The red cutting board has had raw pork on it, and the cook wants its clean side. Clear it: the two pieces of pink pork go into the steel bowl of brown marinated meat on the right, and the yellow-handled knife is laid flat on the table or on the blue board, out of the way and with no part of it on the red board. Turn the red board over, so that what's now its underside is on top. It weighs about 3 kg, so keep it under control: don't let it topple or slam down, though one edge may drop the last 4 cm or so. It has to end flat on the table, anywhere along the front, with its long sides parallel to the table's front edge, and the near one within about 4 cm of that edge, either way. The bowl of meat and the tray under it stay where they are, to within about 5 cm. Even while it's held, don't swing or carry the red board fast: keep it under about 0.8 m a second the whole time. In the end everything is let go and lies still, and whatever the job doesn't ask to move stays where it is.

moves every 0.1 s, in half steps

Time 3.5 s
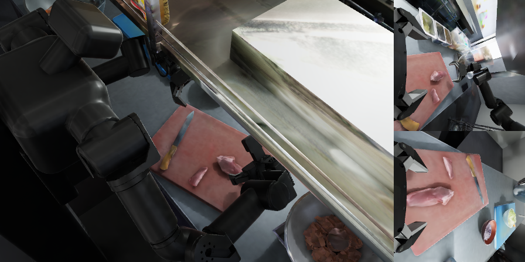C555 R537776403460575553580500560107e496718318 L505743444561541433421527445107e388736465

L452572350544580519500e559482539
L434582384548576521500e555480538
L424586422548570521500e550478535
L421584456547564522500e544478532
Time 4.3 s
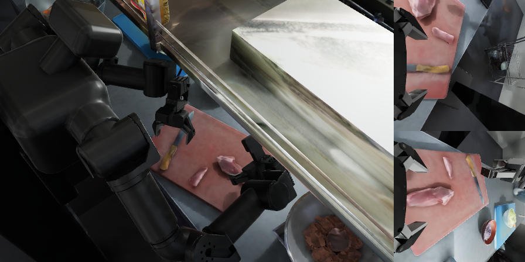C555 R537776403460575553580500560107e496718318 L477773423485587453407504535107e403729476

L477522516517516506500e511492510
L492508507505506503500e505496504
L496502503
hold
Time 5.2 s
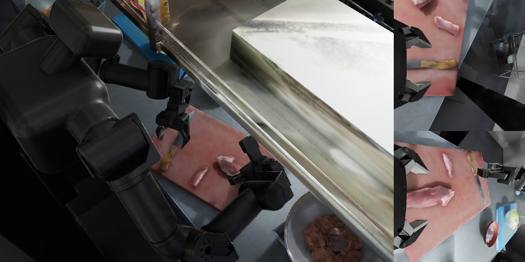C555 R535781405460575553580500560101e496720320 L477780426482588457408501540076e406728477

R489544514 L504544497502502501490e517482519
R494536513 L497538501
R493530510 L495532497
R497516507500502500460 L498518495500500500460
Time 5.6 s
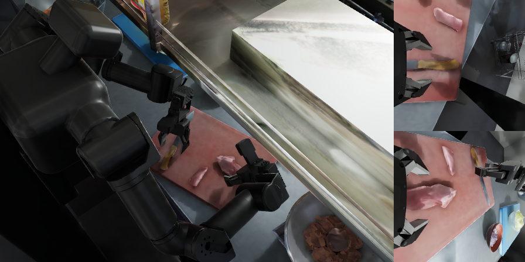C555 R534788406461575553580500560096e495722323 L477787426481589458408500540065e408726479

R498506504500502500460 L498506495500500500460
R501502503500500500460 L500500496500500500460e504496506
R499500502500500500460 L500500496500500500460e504494506
R500502500500500500460 L499500502500500500471
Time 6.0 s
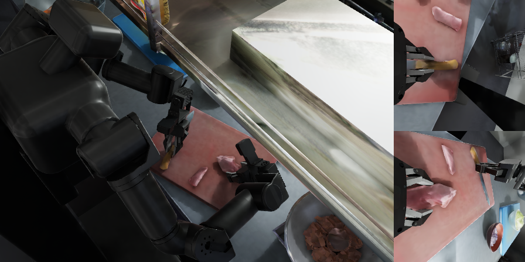C555 R534788407461575553580500560061e495722323 L477788425481589458408500540024e408725479

R500502500500500500460 L499500502500500500477
R500502500500500500460 L499500502500500500477
L500500500500500500477
R504470497 L499476506
R507436495 L497452512
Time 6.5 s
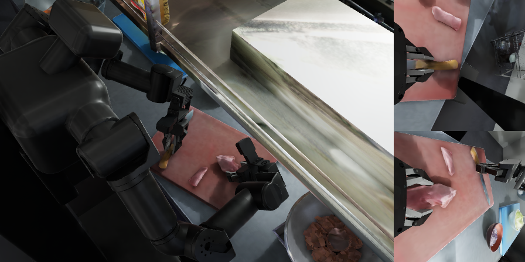C555 R534785406460575553580501559060e495721322 L476785426480589458409499540024e408725481

R513400495 L500426518
R516388494 L499414521e498468546
R517384493 L501420521e503462548
R517384493 L500434522
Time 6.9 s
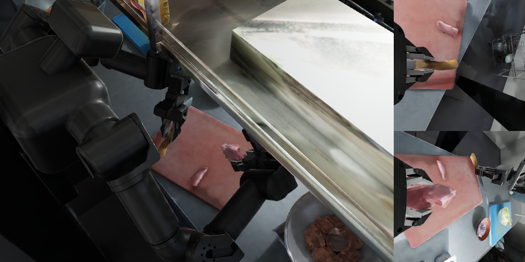C555 R537763405460575553580501559060e498716316 L475770430481588457408499540024e407720487

R512416494 L499464511
R508452497 L503486504
R504472500 Le509476522
R504474500e514480489 Le511470528
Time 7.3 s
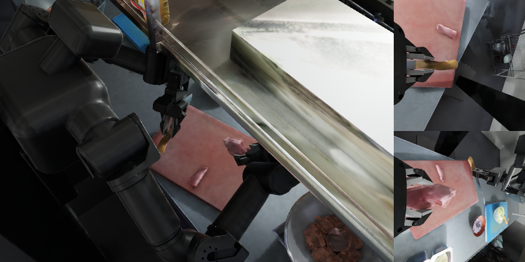C555 R538754404460575553580501559060e500713314 L475766430481588457408500540024e408717490

R504476500e514478489 L499500506
R503484499
R500486500
R502486501 Le508476520
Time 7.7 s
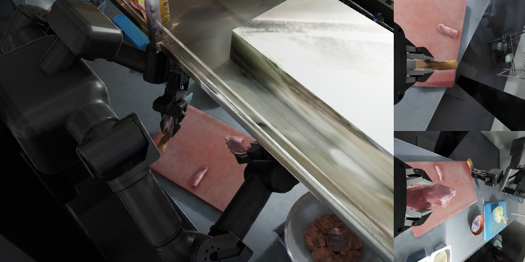C555 R538751404461575553580501559060e501710312 L475766430481589457408500540024e408715492

R502484501 Le510474520
R502484501e510484494 L501502507
R502486501e511482492
R503494499
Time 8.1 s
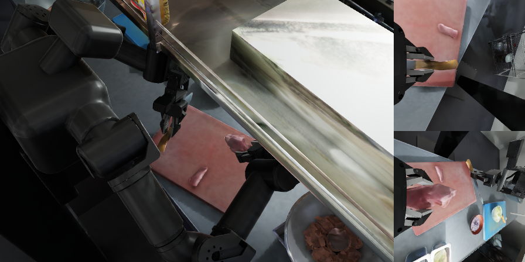C555 R539749404461575553580500559060e502708311 L475766431481589458408500540024e409713493

R499496502
R501496503
R501496503
hold
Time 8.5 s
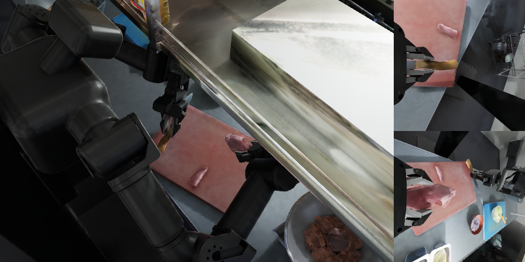C555 R539749404461575553580500560060e503708311 L475766431481589458408500540024e409713494

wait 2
R506496501502504501490e500500500
R522494506504512500490e498502499
R546488511510526498490e496504498
R567484512514538498490e494506499
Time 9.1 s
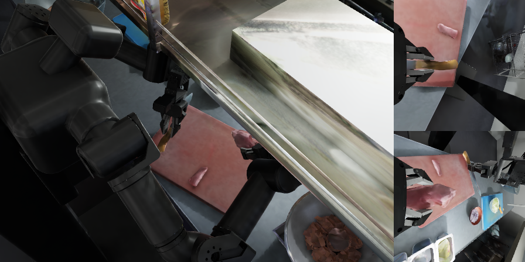C555 R545747406469572562587496548060e502708311 L475766431481589458408500540024e410713494

R589480505514548498490e492506498
R607478494515556501490e491508500
R622476477515564501490e489510499
R632480457515572501490e487510496
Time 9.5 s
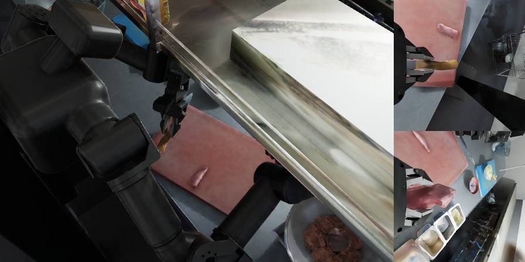C555 R569742404500565576600493506060e501710311 L475766431481589458408500540024e410713494

R632486433513576502490e485510495
R627498406509576504490e483512494
R618506384506576505490e482512496
R600518366503576508490e482512496
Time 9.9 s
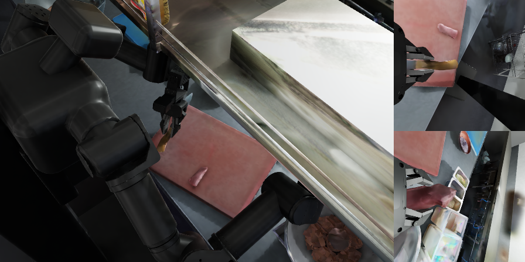C555 R595742384541561568587496452060e498712310 L475766431481589458408500540024e410713494

R578526356499572511490e483510494
R555534349496568513490e483510494
R532538349495562515490e483510494
R512542359494554517490e483510494
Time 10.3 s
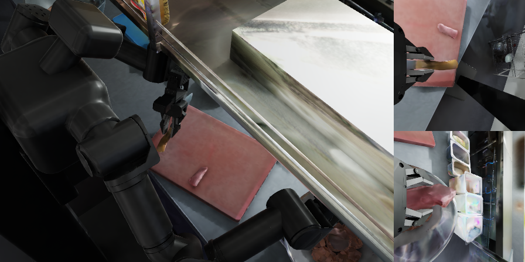C555 R605748358560567544559500420060e495713309 L475766431481589458408500540024e410713494

R499542373492548516490e485508495
R488536392493540514490e485506495
R482530412494530513490e487506496
R483524434496522509490e490504497
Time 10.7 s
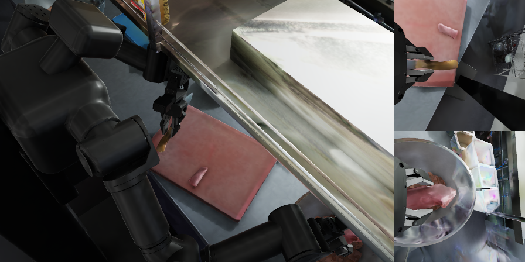C555 R603755335562575522534500406060e492714309 L475766431481589458408500540024e410713494

R490514462497512505490e494504499
R494508484498504504490e498502499
R498502495
hold
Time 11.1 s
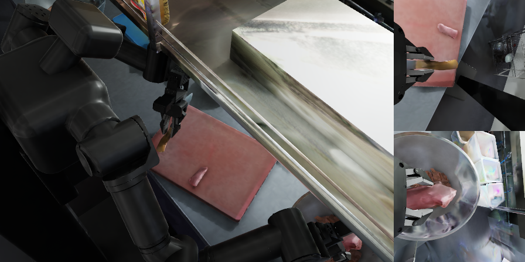C555 R602757331561577518529499404060e491715308 L475766431481589458408500540024e409713494

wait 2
L499500502498498499490e495502502
L500504513496490500490e481508502
L501508531490480502490e462514502
L500514551485470504490e443520504
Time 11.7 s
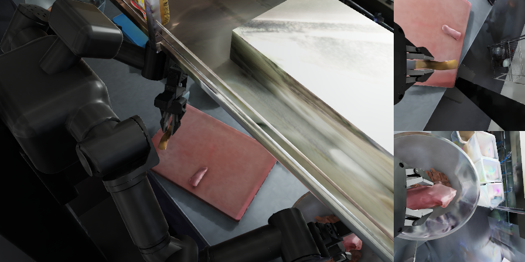C555 R602757330561577518529499404060e491715308 L475767435485586452405501531024e404714494

L494522573482460505490e426522502
L484532594482452505490e408520502
L466540617484448506490e397516502
L448546637488444507490e389506500
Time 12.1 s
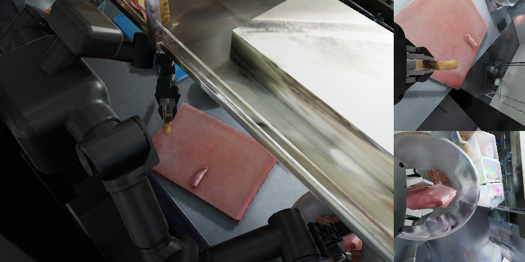C555 R602757330561577518529499404060e491715308 L472773455501580440400500498024e386717495

L429546652491442509490e385496498
L411544663497444510490e386486496
L396538670505446509490e390474498
L385528666507448508490e396462499
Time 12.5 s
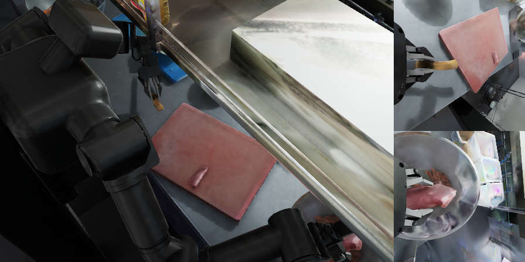C555 R602757330561577518529499404060e491715308 L455781488521580443409495460024e365713495

L378514661511454510490e407454500
L381500651514462509490e420450501
L393488635515468505490e435448502
L407480615517474506490e447450504
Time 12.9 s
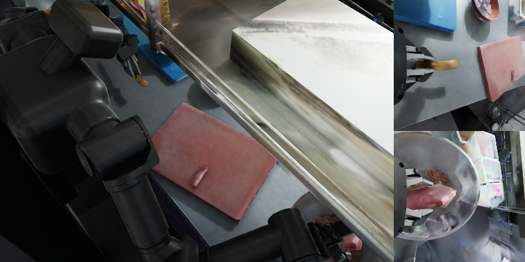C555 R602757330561577518529499404060e491715308 L434780518531586458422497437024e350704495

L425478591515480505490e461458503
L448480566510486503490e474468503
L468488538505492503490e486480502
L488494516e495492502
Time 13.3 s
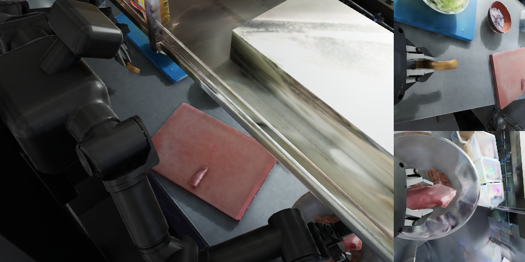C555 R602757330561577518529499404060e491715308 L425776529532589466428500430024e345698496

L497498505
hold
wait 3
R504520497503506499490 L499518502
R509540495505510498490 L498538504
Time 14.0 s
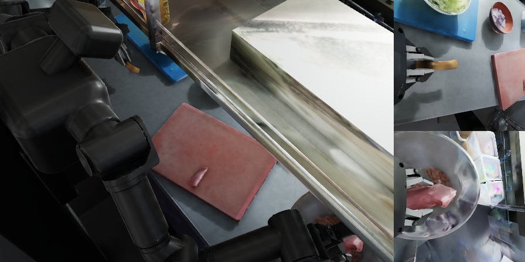C555 R603759329562576517526500403060e491716310 L424778530532589467428500430024e346700496

R510562498507512499490 L498560499
R512568499504514500490 L500568500
R509572500506514501490 L501560498
R510568503507514499490 L503546499
